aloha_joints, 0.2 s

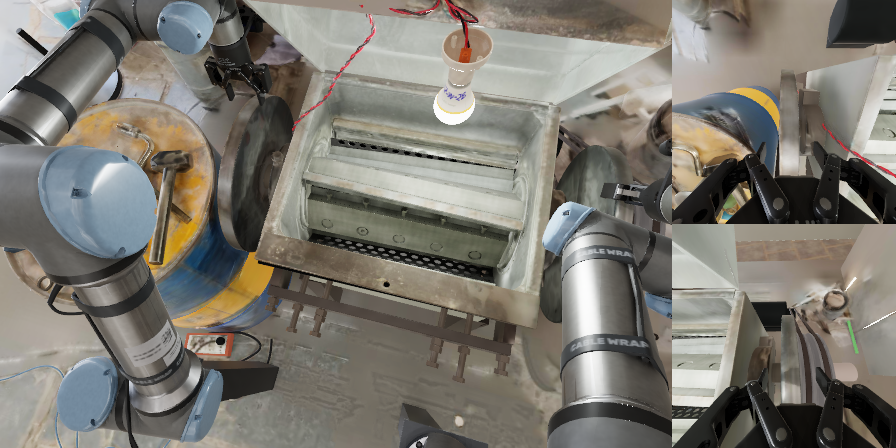R joints -103 -104 -114 -25 96 -12, 581 -546 138, 45 0 -89, 0 -100 0, 75. L joints -82 -124 -73 -85 92 8, 665 274 123, -21 0 -98, 0 -100 0, 75. Camera 173 -168 891, 29 19 -94, 25 -96 -12
[-1.426, -2.157, -1.277, -1.485, 1.599, 0.135, 0.86, -1.797, -1.820, -1.994, -0.441, 1.677, -0.208, 0.86]

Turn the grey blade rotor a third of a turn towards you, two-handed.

[-1.433, -2.228, -1.217, -1.536, 1.611, 0.126, 0.77, -1.782, -1.874, -1.941, -0.500, 1.656, -0.202, 0.77]
